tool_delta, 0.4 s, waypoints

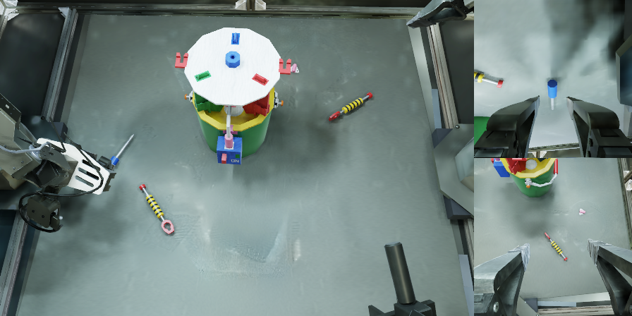R 266 526 521, -64 77 3, 3 -1 100, 63. L -271 793 376, 19 90 39, -89 -1 45, 37. Camera 836, -1 90 44, 100 1 0

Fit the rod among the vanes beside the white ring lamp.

R500500501500500500501 L500500533499500501501
